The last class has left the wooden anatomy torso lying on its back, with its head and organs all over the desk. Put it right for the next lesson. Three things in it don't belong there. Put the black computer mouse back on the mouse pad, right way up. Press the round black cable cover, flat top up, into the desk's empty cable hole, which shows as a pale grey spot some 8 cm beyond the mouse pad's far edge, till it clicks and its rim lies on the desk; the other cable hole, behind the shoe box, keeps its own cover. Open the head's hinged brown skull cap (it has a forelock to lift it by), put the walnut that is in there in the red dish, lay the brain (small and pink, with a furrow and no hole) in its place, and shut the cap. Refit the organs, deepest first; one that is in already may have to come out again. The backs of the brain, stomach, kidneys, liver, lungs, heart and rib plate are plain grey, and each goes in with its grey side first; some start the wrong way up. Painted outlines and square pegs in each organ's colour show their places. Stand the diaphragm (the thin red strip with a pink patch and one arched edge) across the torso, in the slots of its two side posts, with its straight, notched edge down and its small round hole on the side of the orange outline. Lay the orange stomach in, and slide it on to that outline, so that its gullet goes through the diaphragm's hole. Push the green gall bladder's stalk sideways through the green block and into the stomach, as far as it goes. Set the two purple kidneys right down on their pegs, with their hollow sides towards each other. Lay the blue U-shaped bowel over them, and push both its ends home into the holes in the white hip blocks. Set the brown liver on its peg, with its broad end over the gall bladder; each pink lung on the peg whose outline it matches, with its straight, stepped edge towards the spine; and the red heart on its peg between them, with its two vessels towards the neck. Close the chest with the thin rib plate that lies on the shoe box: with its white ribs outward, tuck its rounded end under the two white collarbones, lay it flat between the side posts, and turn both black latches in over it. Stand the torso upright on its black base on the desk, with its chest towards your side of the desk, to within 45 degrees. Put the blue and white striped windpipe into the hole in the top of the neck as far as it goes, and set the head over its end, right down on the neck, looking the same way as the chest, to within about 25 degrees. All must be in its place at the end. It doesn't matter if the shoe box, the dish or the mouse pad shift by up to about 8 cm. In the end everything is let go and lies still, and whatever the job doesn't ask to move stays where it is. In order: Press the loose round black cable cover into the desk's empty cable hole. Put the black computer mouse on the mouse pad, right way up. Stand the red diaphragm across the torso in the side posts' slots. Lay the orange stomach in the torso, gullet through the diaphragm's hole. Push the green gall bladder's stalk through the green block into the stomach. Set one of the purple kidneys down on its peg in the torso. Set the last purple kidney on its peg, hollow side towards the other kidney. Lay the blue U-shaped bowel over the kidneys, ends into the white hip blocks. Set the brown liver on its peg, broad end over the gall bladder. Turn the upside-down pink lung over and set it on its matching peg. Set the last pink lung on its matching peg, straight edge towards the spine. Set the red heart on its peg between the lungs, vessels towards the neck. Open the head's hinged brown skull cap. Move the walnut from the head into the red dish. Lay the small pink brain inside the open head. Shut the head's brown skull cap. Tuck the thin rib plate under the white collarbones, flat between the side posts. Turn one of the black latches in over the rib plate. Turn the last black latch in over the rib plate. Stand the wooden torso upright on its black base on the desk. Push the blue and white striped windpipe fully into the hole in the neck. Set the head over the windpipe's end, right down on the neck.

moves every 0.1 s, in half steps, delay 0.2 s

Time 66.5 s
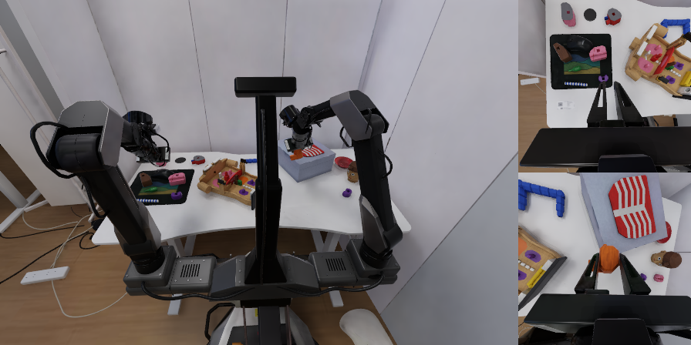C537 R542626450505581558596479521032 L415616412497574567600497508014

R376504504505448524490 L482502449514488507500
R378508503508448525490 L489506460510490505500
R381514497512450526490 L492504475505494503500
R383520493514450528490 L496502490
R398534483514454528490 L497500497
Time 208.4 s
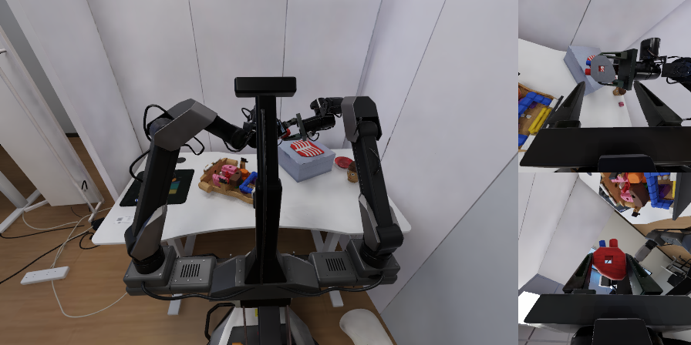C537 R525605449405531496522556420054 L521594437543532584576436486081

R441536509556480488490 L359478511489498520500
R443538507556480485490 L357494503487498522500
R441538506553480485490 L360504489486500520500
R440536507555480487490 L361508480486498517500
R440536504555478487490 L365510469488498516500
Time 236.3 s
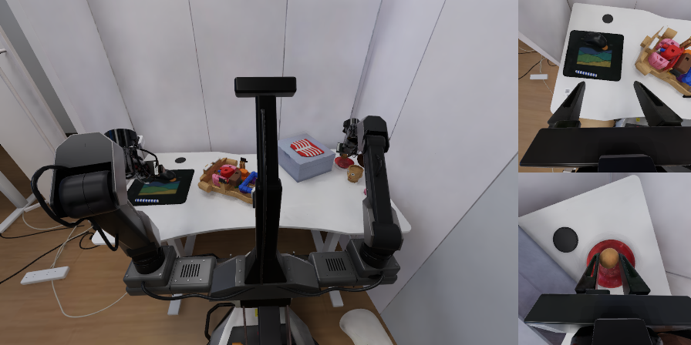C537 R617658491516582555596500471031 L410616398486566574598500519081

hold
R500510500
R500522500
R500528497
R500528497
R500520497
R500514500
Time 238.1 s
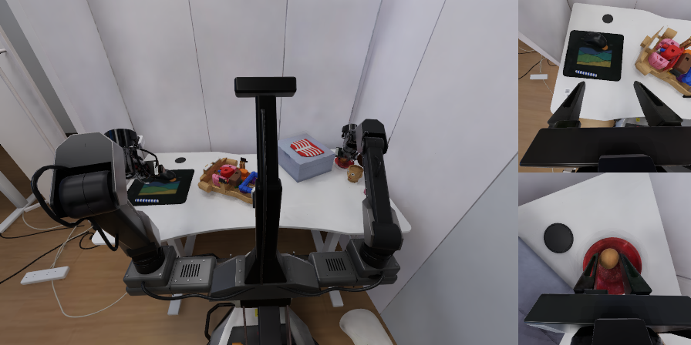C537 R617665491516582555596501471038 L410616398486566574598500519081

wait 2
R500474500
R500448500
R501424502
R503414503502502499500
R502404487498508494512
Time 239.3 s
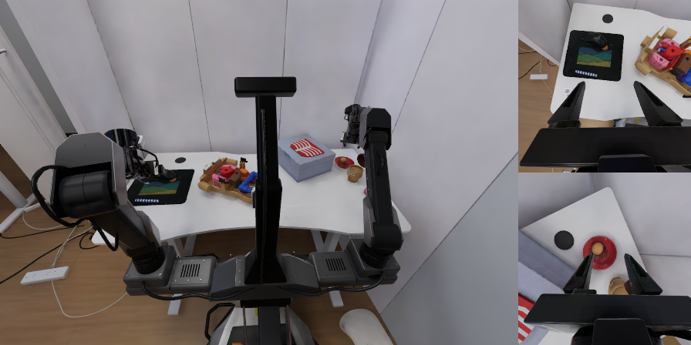C537 R620639483533583544589489455053 L410616398486566574598500519081

R528462428501550483500
R529462427505548485500
R527466421511548488500
R527470418515550490500
R521488418516546494500
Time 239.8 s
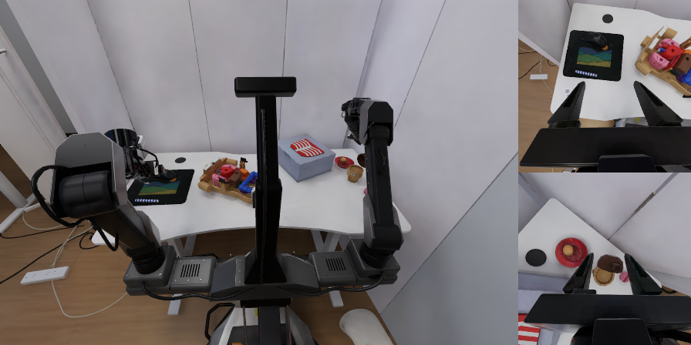C537 R628627465562575523556478420053 L410616398486566574598500519081

R515502420516544497500
R507524423516540497500
R501540428516534497500
R495560436511526498500
R492568446507520496500
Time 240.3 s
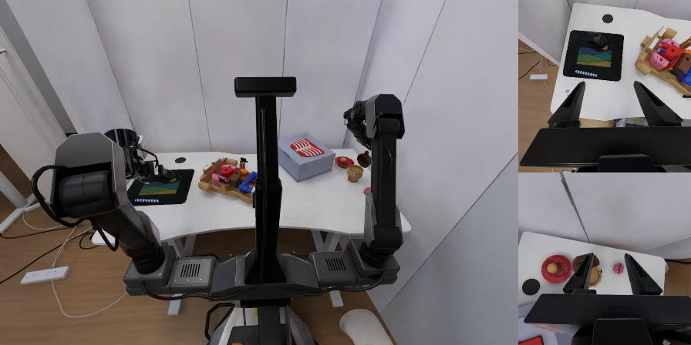C537 R632628446572569507518492402053 L410616398486566574598500519081

R489572457505514496500
R490574464502510499500
R491568471500506500500
R493562474499504498500
R494548481
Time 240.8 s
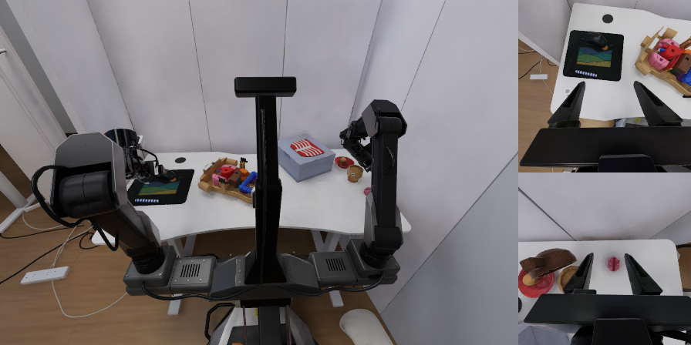C537 R631644435574568501502500400053 L410616398486566574598500519081

R495538486
R496530490
R498526491
R498522494
R499518498
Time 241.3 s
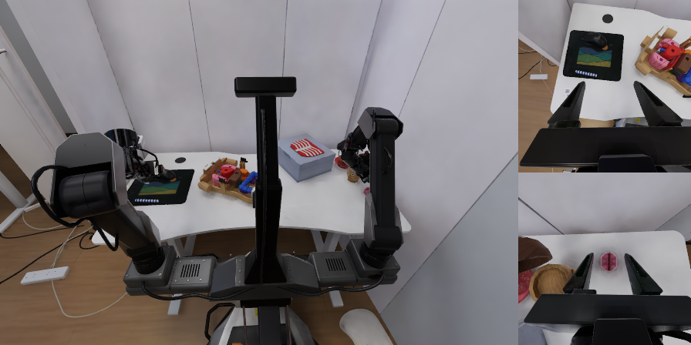C537 R631654432574567500500500400053 L410616398486566574598500519081

R498514501
R497510500
R499506498
hold
hold
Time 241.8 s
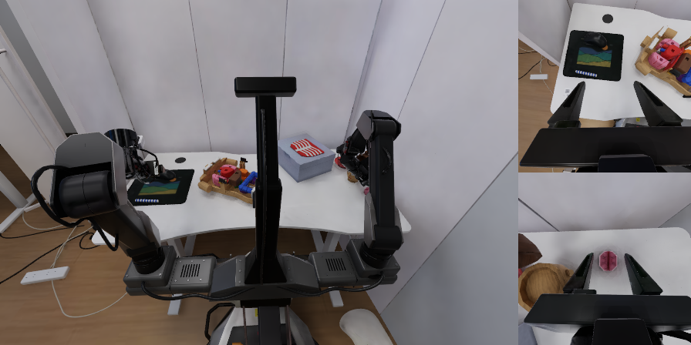C537 R630657431574567500500500400053 L410616398486566574598500519081

hold
R501518502502508499500
R504534502502514499500
R503538500497508500500
R503530500
R501520502
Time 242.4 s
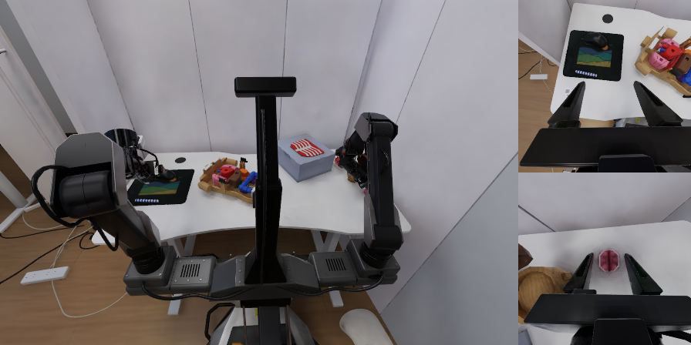C537 R631662431574567497495501400053 L410616398486566574598500519081

R501514502
R503510500
R502510499
R502506499
hold
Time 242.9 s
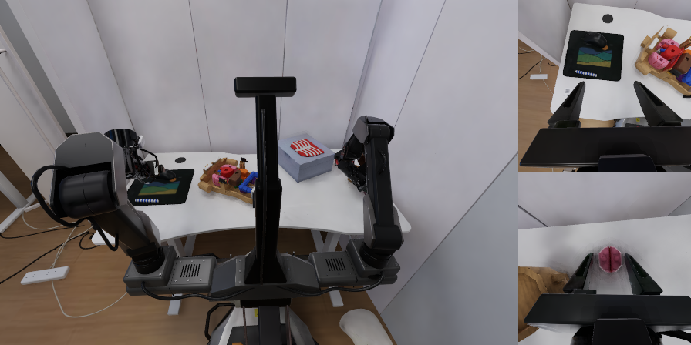C537 R631666431574567496494500400053 L410616398486566574598500519081

R502500499502502499473
R502500499502502499473
R502502499500500500484
R500502500500500500489
R500500500500500500489
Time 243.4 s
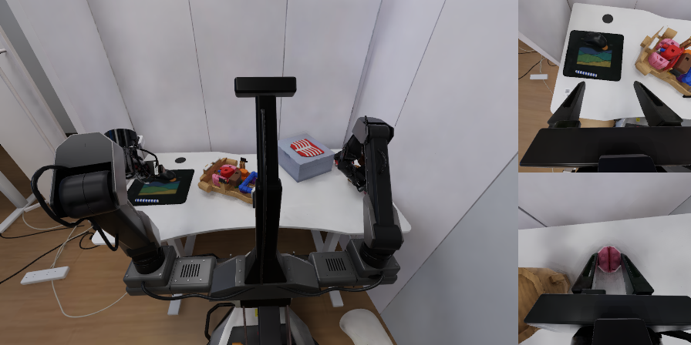C537 R631666431574567496494501400038 L410616398486566574598500519081

R500500500500500500489
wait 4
R498474501
R497450503
R488424516500494503490
R479410531500490506490
R462404541495480507490
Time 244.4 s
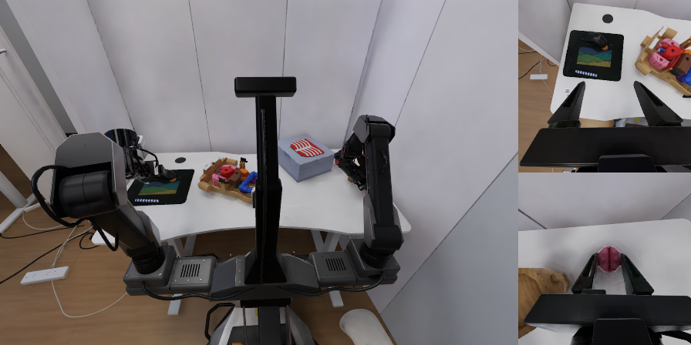C537 R631662430574567494494498400038 L410616398486566574598500519081

R450404549492472509490
R444436570492458509490
R446466587495448507490
R464494584507452502490
R486506576517460498490
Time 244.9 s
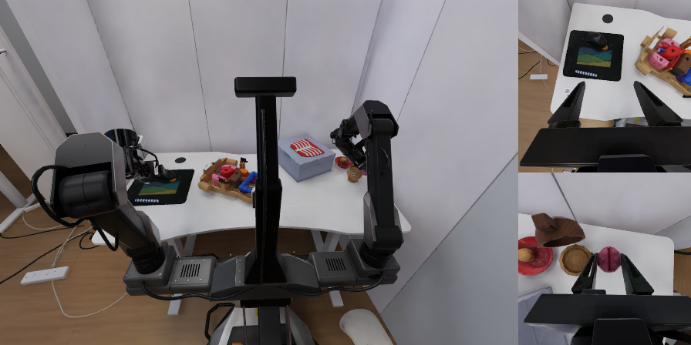C537 R621643442570571506520489403038 L410616398486566574598500519081

R507504547520476496490
R516494528520488496490
R512498511511494498490
R505506503
R500510500
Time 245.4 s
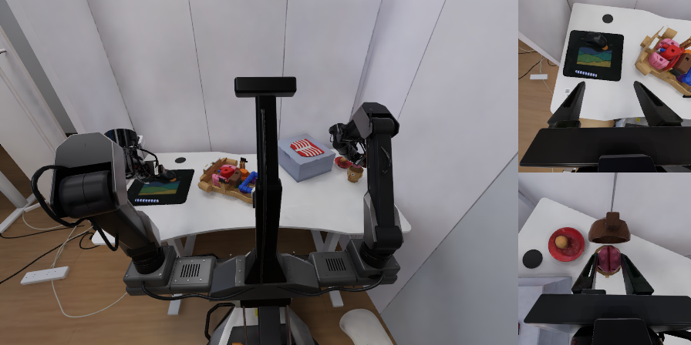C537 R620645456567568532544499410038 L410616398486566574598500519081

R498508501
R498504501
hold
R500496503
R500496503
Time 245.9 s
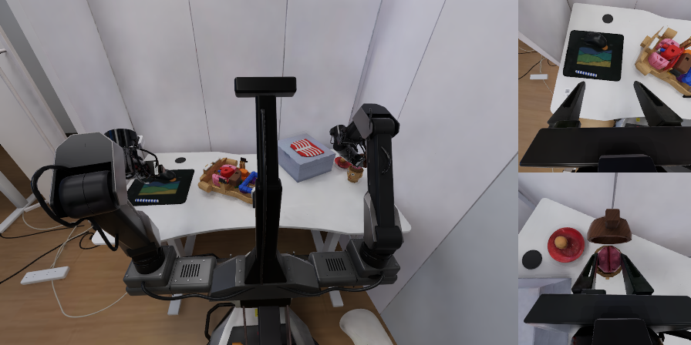C537 R620646456566567533545500411038 L410616398486566574598500519081

R498496501
hold
R499504498503506500490
R497510497503510500490
R497514497500506500490
R497516500
R498512501
R498510501
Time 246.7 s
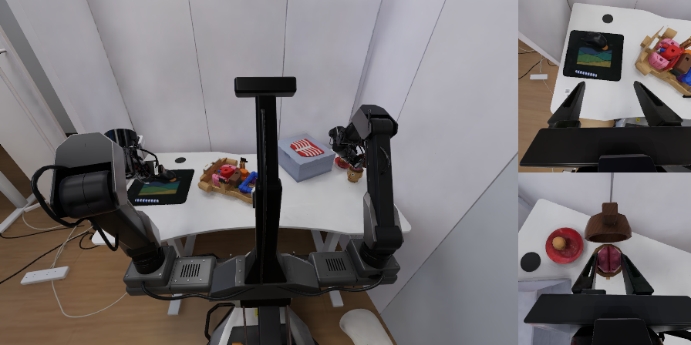C537 R620648455567567531541501409038 L410616398486566574598500519081

R499508498
R499504498
hold
hold
hold
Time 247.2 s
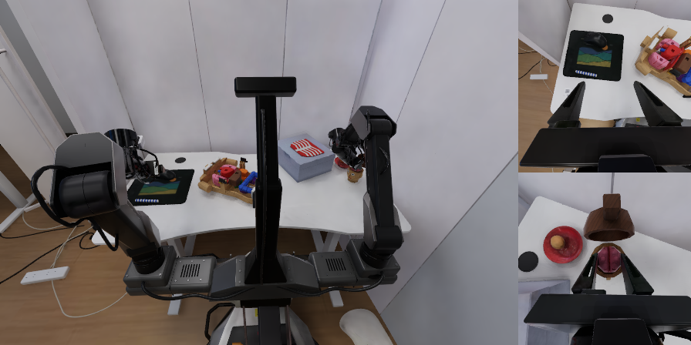C537 R620650456567567531541501409038 L410616398486566574598500519081

R499500498500502500514
R499500498500502500508
hold
hold
hold
hold
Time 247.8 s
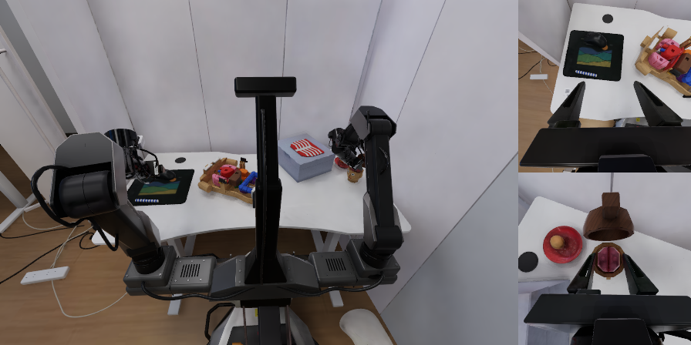C537 R620650455567567531541501409046 L410616398486566574598500519081

R498484501
R498468501
R500458503
R501452504
R500470503
R501486502
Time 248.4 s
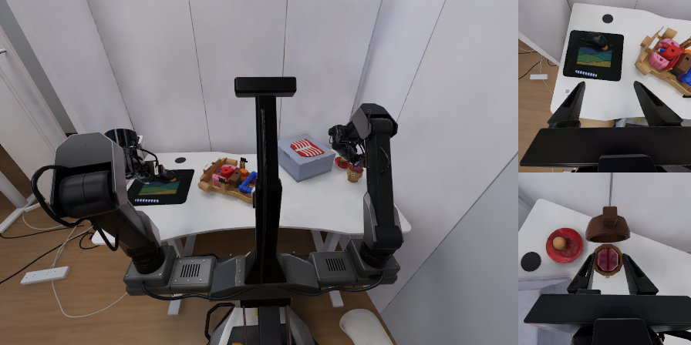C537 R619645455567568530541499409046 L410616398486566574598500519081

hold
hold
hold
R494476511498496501460
R488456523496494501460
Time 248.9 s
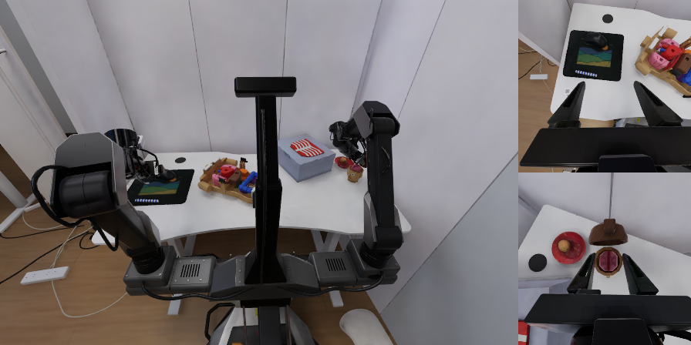C537 R619642456567567530541501409046 L410616398486566574598500519081

R475432532491490505469
R466424535485486507488
R460432521472476511500
R460444509461468513500
R492458494459464514500
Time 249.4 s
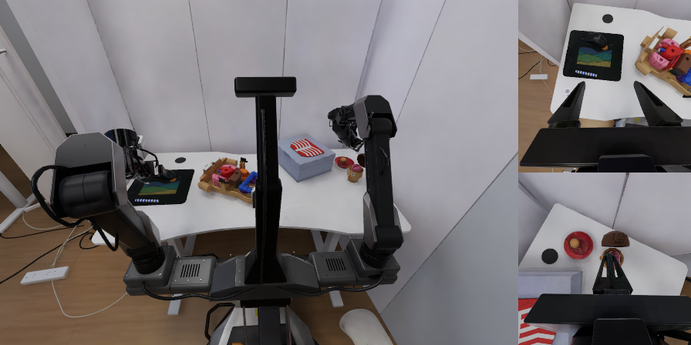C537 R615629460562573528548492413000 L410616398486566574598500519081

R523466490463462519500
R570476486478468527500
R598484494492474536500
R590500496502484536500
R568514508510490533500
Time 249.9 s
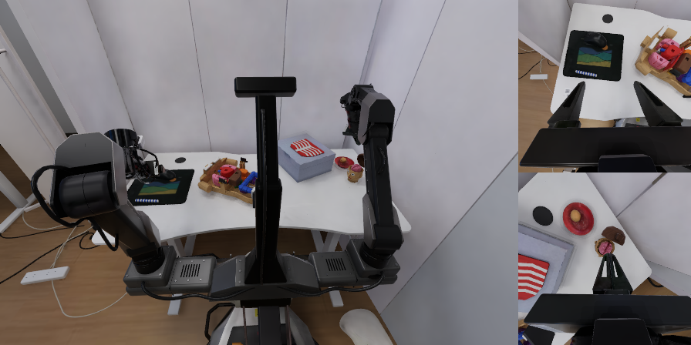C537 R617622458537590521578481441000 L410616398486566574598500519081

R538520510507494520500
R532512509508500506500
R516514510507500502500
R507514502
R506508500
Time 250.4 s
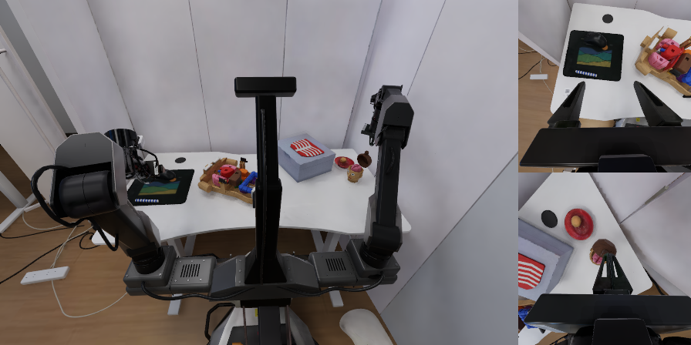C537 R629624460518594528584500446000 L410616398486566574598500519081

R504508502
R503506500
hold
hold
hold
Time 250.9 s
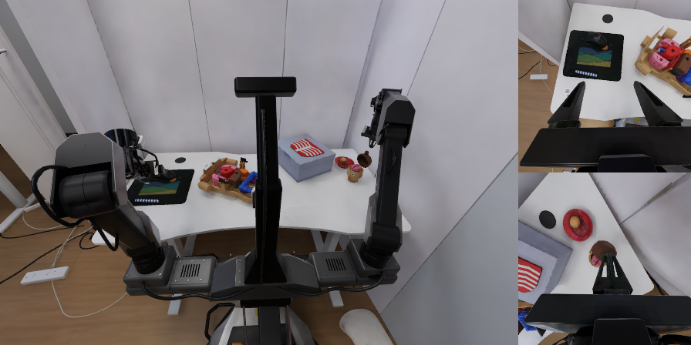C537 R630627461518594529584500446000 L410616398486566574598500519081

hold
hold
hold
hold
hold
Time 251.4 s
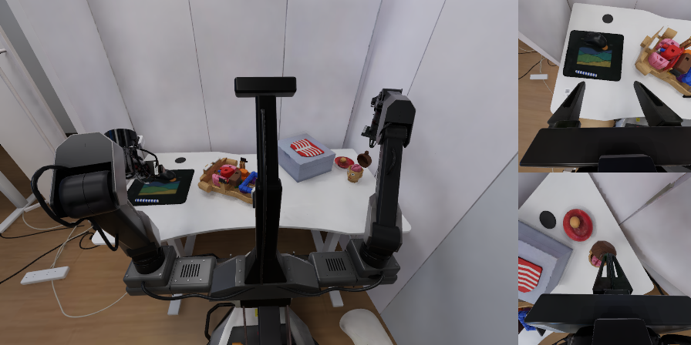C537 R630626461518594529584501446000 L410616398486566574598500519081

R500508500500502500500
R501516502500504500500
R501524502
R503528503
R504530502
R504530502
R492518494
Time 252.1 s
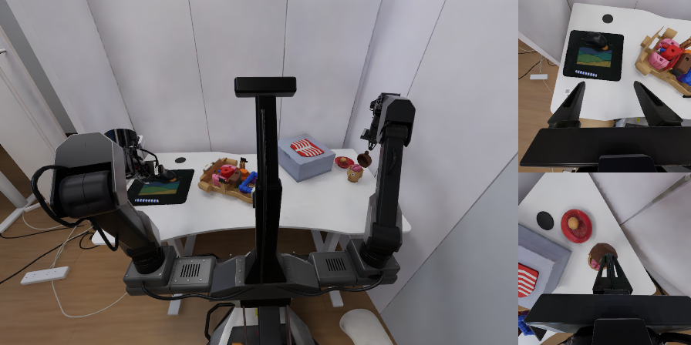C537 R631631462518594529584501445000 L410616398486566574598500519081

R480506489
R470496487
R464496486
R466500485
R467502484
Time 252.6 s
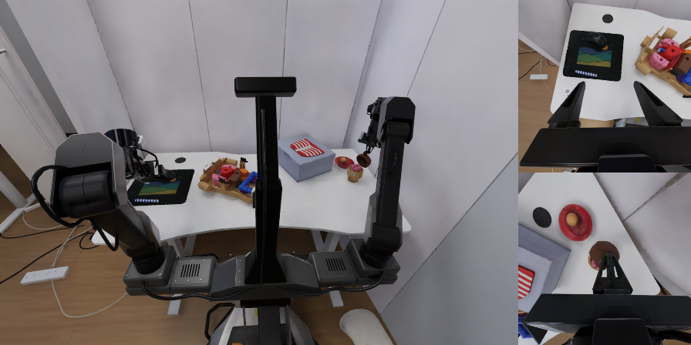C537 R628634460518594529583501444000 L410616398486566574598500519081

R468504485
R468506485
R468508485
R468510485
R468512485
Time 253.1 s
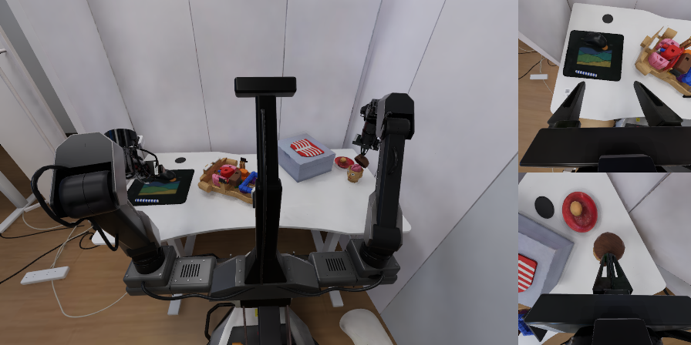C537 R621634456518594529583501445000 L410616398486566574598500519081

R470514487
R471516488
R474520488
R475522487
R477524488
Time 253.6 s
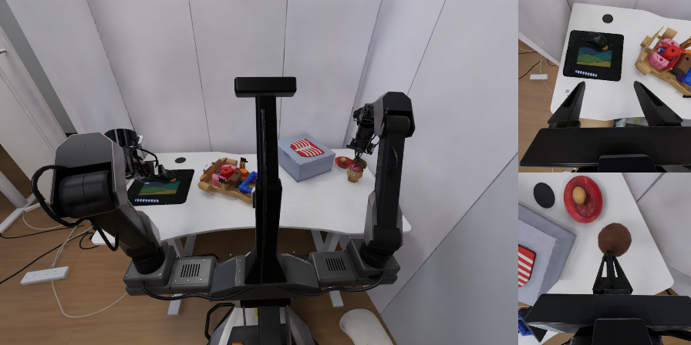C537 R614638453518594529583501445000 L410616398486566574598500519081

R481526490
R481528490
R484530490
R485532492
R490520495
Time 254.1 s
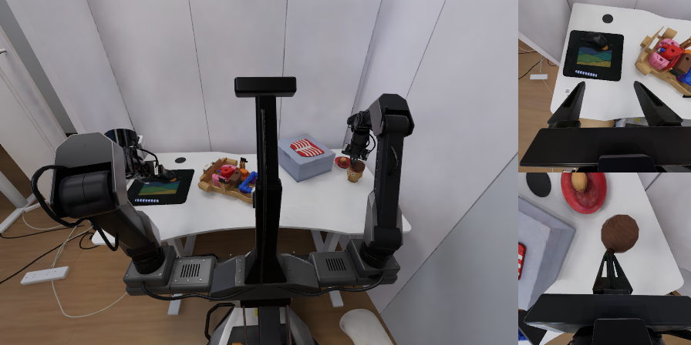C537 R610644451518594529583501445000 L410616398486566574598500519081

R495510497
R497488500
R497472500
R496462498
R494458500
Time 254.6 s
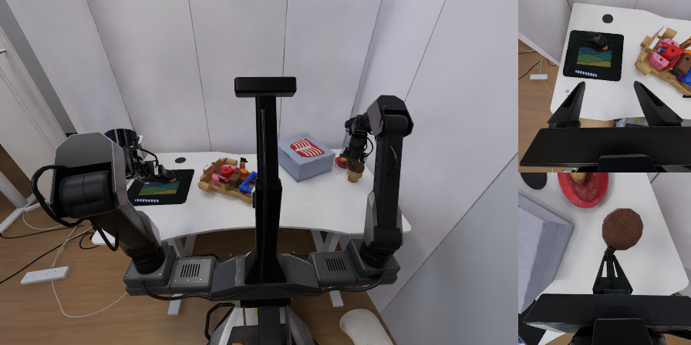C537 R609646450518594528583501445000 L410616398486566574598500519081

R492460497
R493462495
R496476498
R497488503
hold
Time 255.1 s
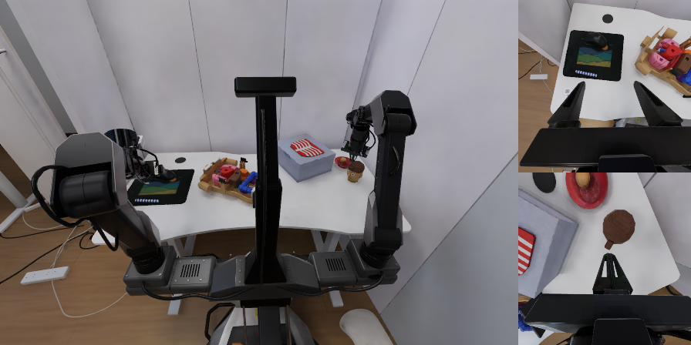C537 R608637449518594529583501445000 L410616398486566574598500519081

hold
hold
hold
hold
hold
hold
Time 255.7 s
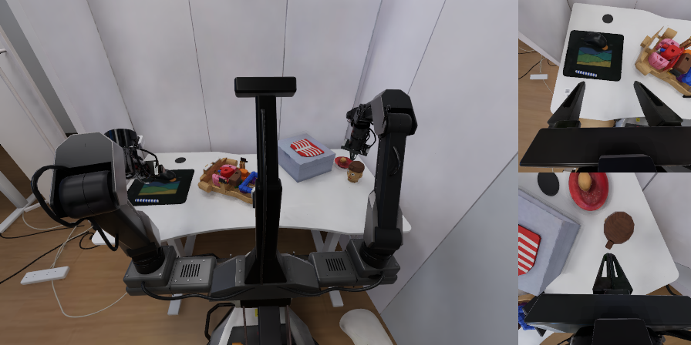C537 R607636449518594529583501445000 L410616398486566574598500519081

hold
R486496533504488499500
R474492565510476499500
R455488595517466498500
R447486607521462497500
R436484612523458496500
R433486609524458495500
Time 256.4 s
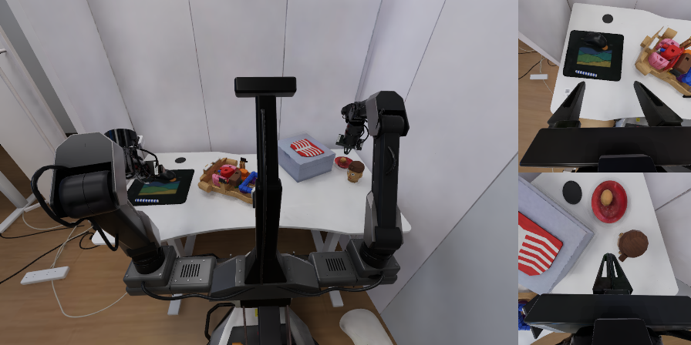C537 R602634462514591539591503460000 L410616398486566574598500519081

R428488600524458495500
R427490590524460495500
R438496569520470496500
R452502552516476497500
R468510533510482496500
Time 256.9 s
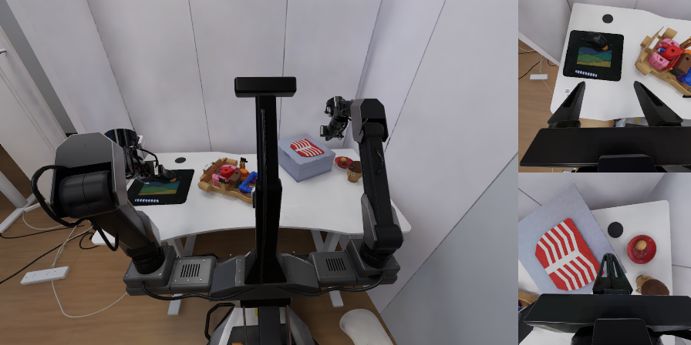C537 R585631486501581559600502494000 L410616398486566574598500519081

R479516521506490498500
R488518511503494500500
R494516505
R500512500
R502512499
